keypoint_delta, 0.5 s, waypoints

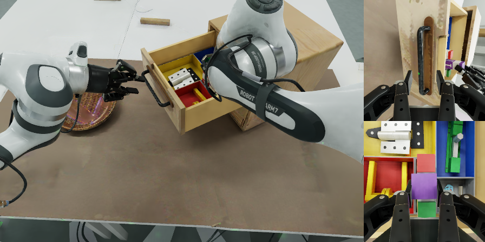R 107 543 574, -12 90 41, 88 -9 47, 33. L -136 550 519, 72 58 39, 51 -82 26, 44. Camera 862, 0 82 57, 100 0 0

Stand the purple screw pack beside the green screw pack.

R498500503513500506492501494 L501501501502497501497504499
